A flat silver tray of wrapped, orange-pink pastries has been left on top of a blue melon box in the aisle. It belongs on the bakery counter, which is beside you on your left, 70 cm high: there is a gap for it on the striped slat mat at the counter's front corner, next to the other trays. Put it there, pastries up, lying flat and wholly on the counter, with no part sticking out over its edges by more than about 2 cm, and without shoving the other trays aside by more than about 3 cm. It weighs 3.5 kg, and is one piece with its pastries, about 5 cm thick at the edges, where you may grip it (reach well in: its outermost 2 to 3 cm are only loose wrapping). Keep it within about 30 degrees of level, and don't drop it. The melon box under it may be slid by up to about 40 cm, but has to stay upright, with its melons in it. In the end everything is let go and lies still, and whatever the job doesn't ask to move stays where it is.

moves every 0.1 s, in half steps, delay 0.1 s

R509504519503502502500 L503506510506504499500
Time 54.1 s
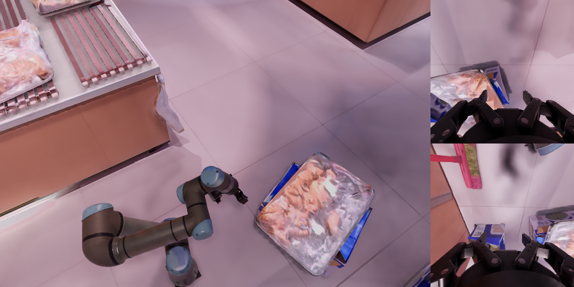C555 R625798241543587524447503585088 L527802397539588526446499584087

R515508536507504508500 L509512519511510496500
R532514571512506514500 L514524538523518492500
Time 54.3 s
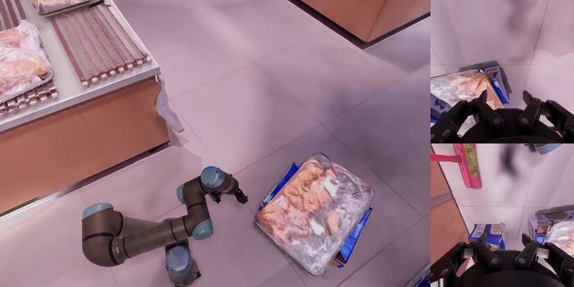C555 R626799243542587525447501585088 L528803398540588527448498585087

R542518591517510517500 L519528549528524489500
R554524619522512521500 L522538564537530487500
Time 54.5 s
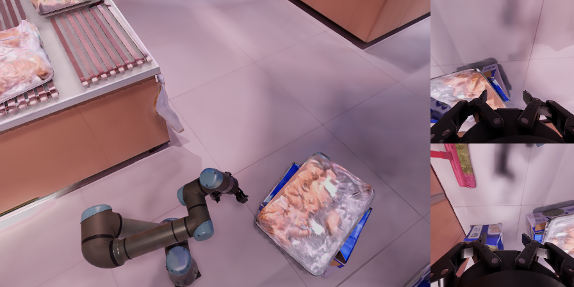C555 R630800252537588529450493586088 L530806402545583532455491589087

R558526630522514524500 L528542570541534485500
R564528639524514525500 L530548574545536486500
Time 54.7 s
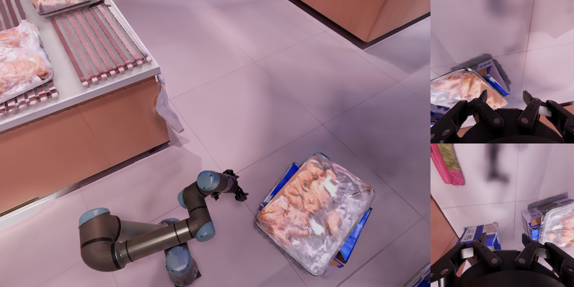C555 R635803263532589533455483588088 L532809409553577537463482591087

R565528640525514526500 L530548574545536486500
R563528641525514526500 L530548574545536486500
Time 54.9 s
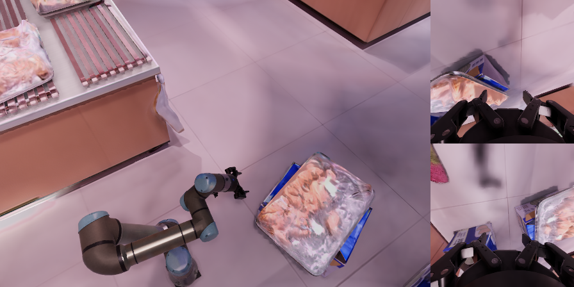C555 R641806276527588539461473588088 L535813416561568541473470591087

R563528641525514526500 L531548573543536485500
R563528641525514526500 L531548573543536485500
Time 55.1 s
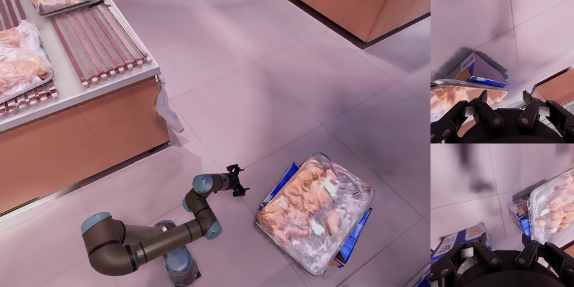C555 R647808289521587545468463587088 L538818423569559542482458589087

R564528639525514526500 L528548573543536485500
R563528641525514526500 L528548573545536486500
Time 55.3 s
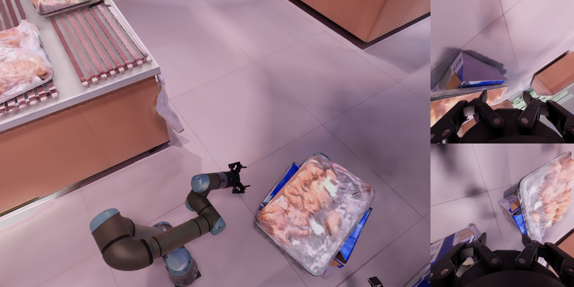C555 R652811302516584551475453585088 L541822429576549541489446584087

R563528641525514526500 L528548573545536486500
R564528642525514526500 L529548571545536486500
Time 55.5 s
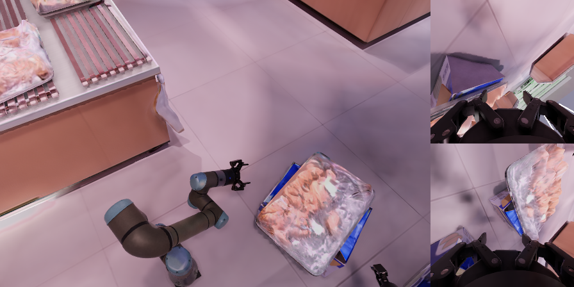C555 R658813315512581557483445582088 L543826436583540539496435576087

R564528639525514526500 L529546571543536485500
R563530641525514526500 L529548571543536485500
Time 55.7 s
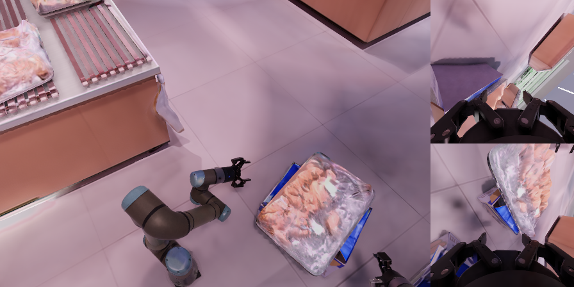C555 R663815324509578562489439579088 L545829441588533535500427569087

R563528641525514526500 L529548571543536485500
R561532642524512525500 L529548571545536486500
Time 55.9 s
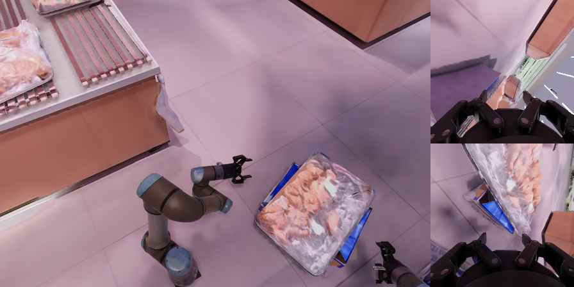C555 R670818341505572569501431572088 L549835449594522527504416555087

R559536638521510525500 L529548571545536486500
R552546638518506523500 L528548570543536485500
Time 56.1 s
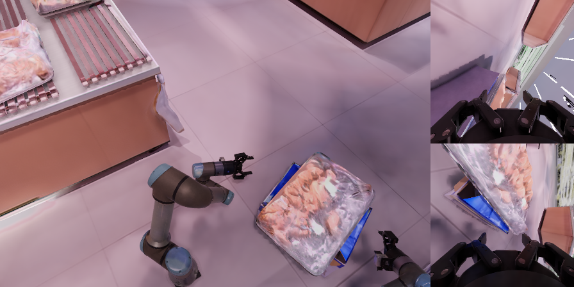C555 R676821353502567574509426567088 L552839456597514518506409541087

R549554638516502522500 L527550572545536483500
R541560630513498520500 L536546566542534484500
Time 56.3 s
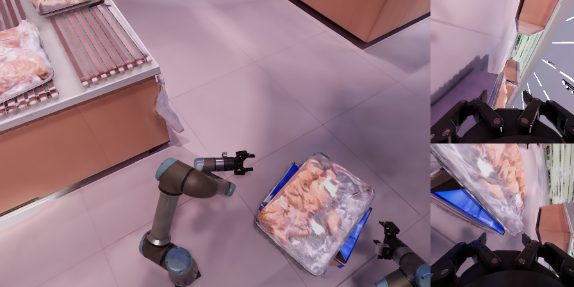C555 R680826366498563577515424563088 L554843462599507508505404528087

R535564621510494520500 L545544560540532487500
R523558599507494515500 L560532540529524491500
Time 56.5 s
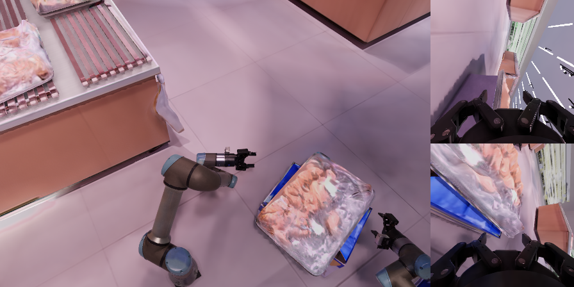C555 R684831377493560580519422560088 L558847468600502498502401515087

R520552584506492512500 L569522524519516494500
R512538558502494507500 L564510505507506498500
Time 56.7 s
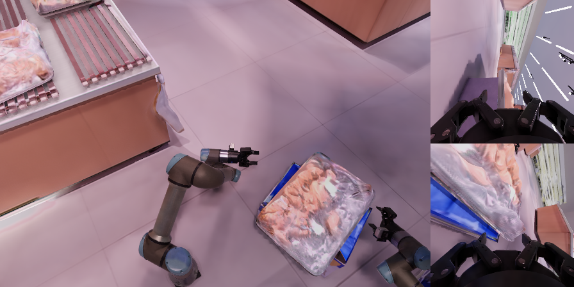C555 R686836385489558580520422559088 L564849471600500492501400507087

R510530544502496507500 L549506501
R502516521 L524502498
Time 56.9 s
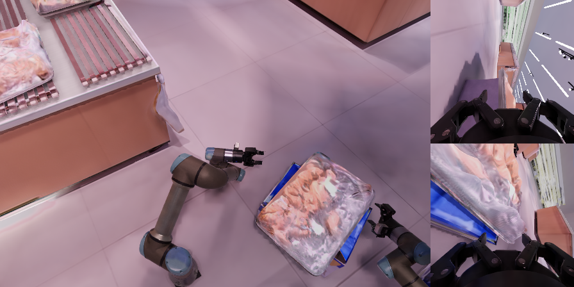C555 R687838389487558581521422559088 L569850471600500492501400506087

R500508510 L510502500
L502502501
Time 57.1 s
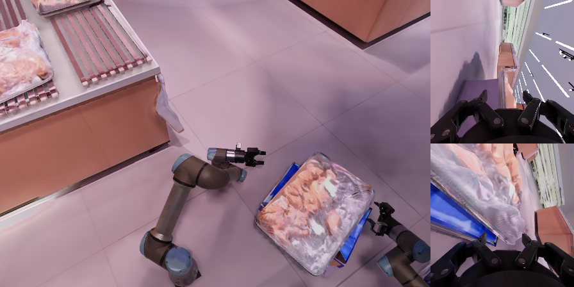C555 R687839390486557581521422559088 L570850471600500492501400506087

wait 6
R495506506
R489510512
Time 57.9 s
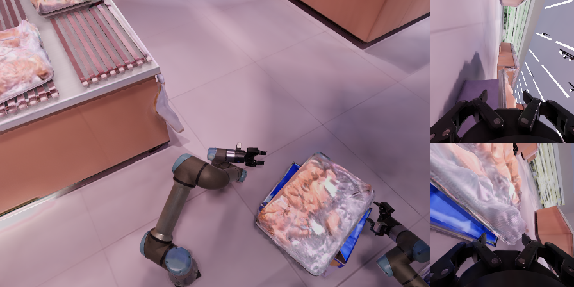C555 R687839391486557581521422559088 L570850471600500492501400506087

R481514519
R480518520
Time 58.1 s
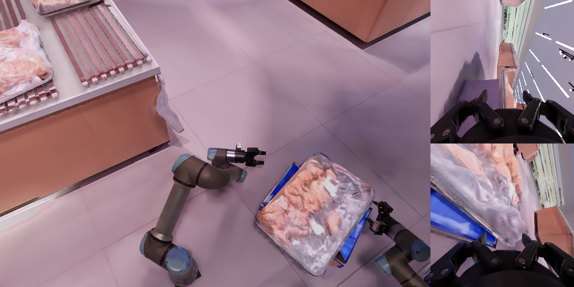C555 R685840393486557581521422559088 L570850471600500492501400506087

R479514522
R479512522
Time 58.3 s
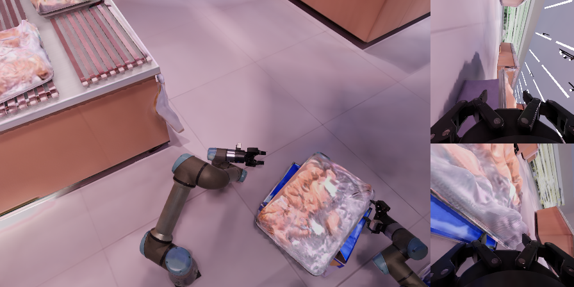C555 R683842395486557581521422559088 L570850471600500492501400506087

R477508521
R480506520
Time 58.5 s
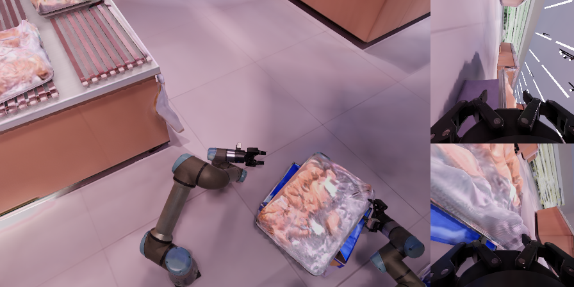C555 R681842397486557581521422559088 L570850471600500492501400506087

R481504519
R481502519
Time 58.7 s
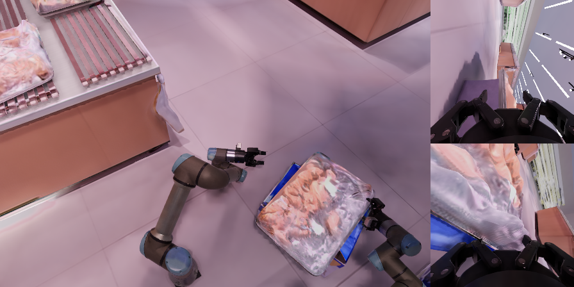C555 R680842398486557581522422559088 L570850471600500492501400506087

R474502525
R467502531
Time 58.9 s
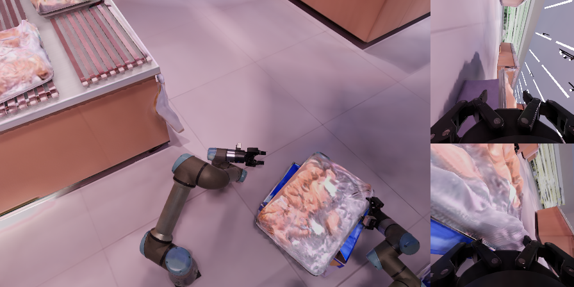C555 R679842400487557581521422559088 L570850471600500492501400506087

R462502534
R462502534
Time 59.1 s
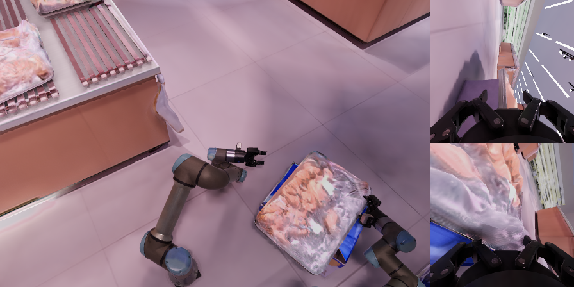C555 R676842402487557581521422559088 L570850471600500492501400506087

R461502536
R463502537
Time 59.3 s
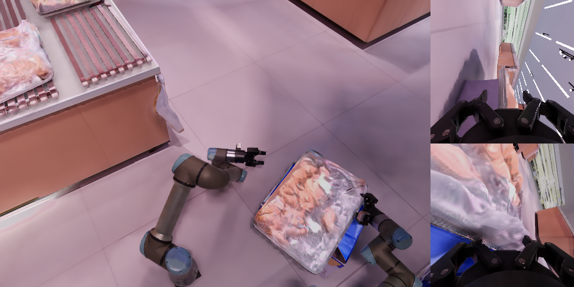C555 R673842405487557581521422559088 L570850471600500492501400506087

R463500537
R463500537
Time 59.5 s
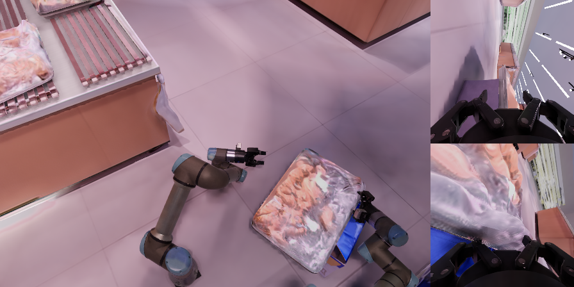C555 R670843408487557581521422559088 L570850471600500492501400506087

R461500536
R461502536
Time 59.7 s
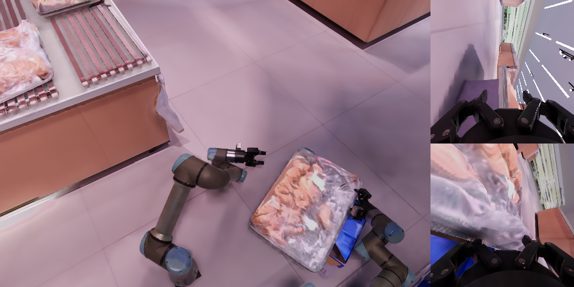C555 R668842411487557581521422559088 L570850471600500492501400506087

R461502536
R462502534
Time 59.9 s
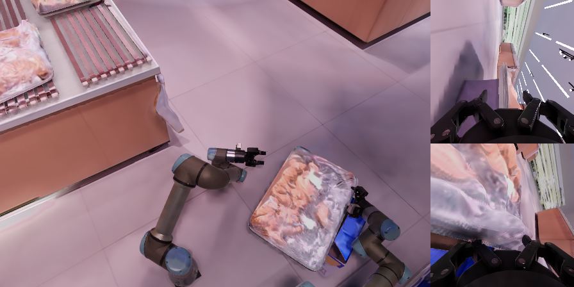C555 R665843414487557581521422559088 L570850471600500492501400506087

R461500536
R462502534
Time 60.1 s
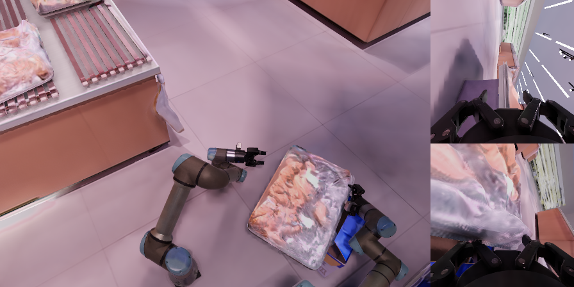C555 R662843417487557581521422559088 L570850471600500492501400506087

R467502531
R472502524
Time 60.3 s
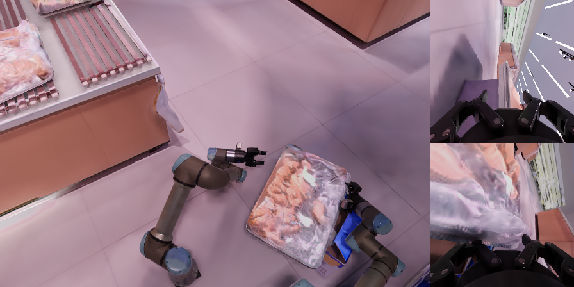C555 R659843420487557581521422559088 L570850471600500492501400506087

R481500516
R487500510
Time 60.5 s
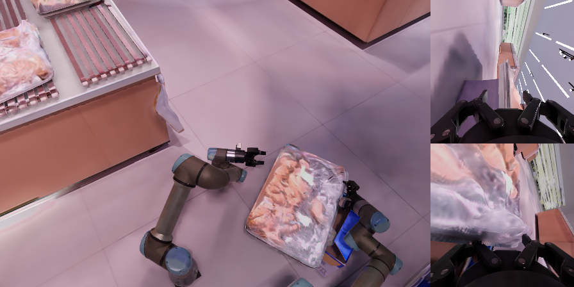C555 R658843421487557581521422559088 L570850471600500492501400506087

R492500504
R493502502
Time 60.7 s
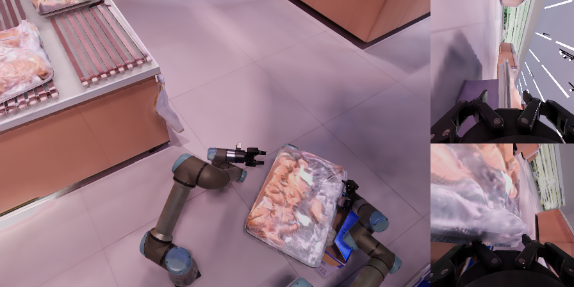C555 R657842422487557581521422559088 L570850471600500492501400506087

R494502501
R494500501
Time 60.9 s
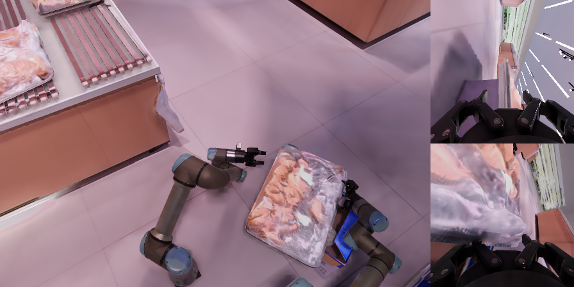C555 R657843422487557581521422559088 L570850471600500492501400506087

R494500501
R494500501
R498488486 L501500498
R501476471498500499500 L502500497
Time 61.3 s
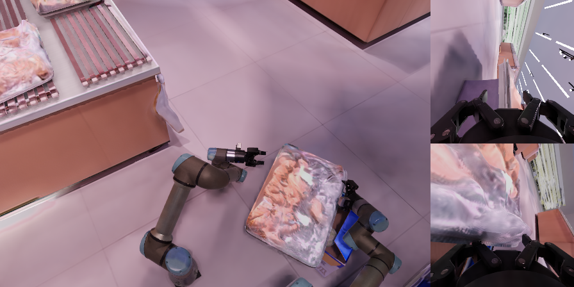C555 R657843421487557581521422559088 L570850471600500492501400506087

R509452444498504496500 L505500496
R516436425499506494500 L504498498
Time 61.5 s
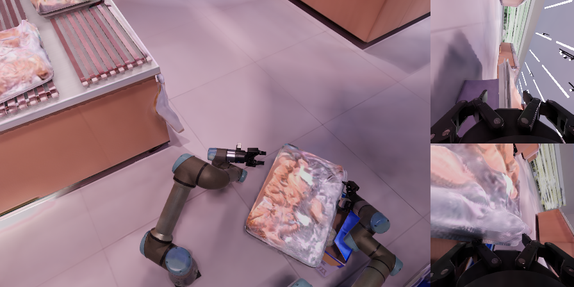C555 R657840417487558580521422559088 L571850471600500492501400507087

R504430394502512491500 L505498496
R487432376504516491500 L505498496
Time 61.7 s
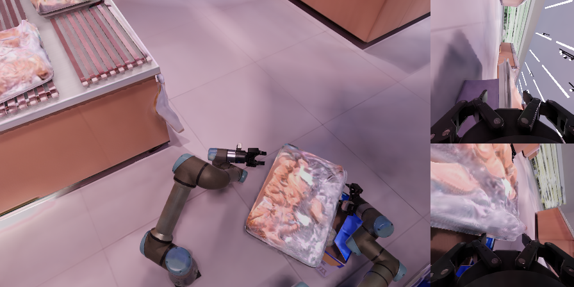C555 R659834409491558581521422559088 L571850470600500492501400507087

R449450368507520488500 L506498495501498498500
R429468370511522488500 L505496496
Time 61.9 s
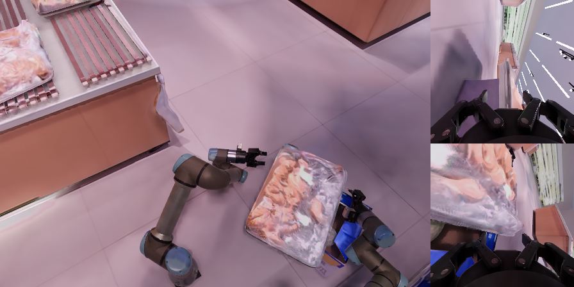C555 R656828397498557582522420556088 L572850470600500492501400506087

R408484375512522487500 L506496495500498500500
R409486378514522488500 L506498495502498501500
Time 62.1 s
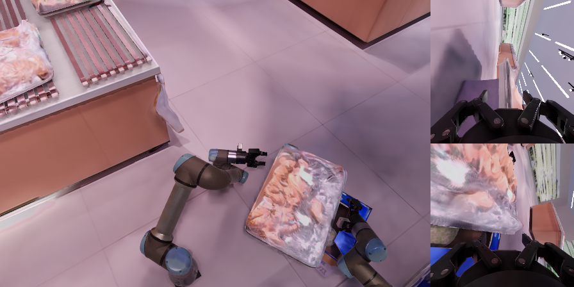C555 R647827385506553584523417551088 L573850470600500493500400506087

R406490378512522487500 L508496496
R406490378514522488500 L508496496501498498500
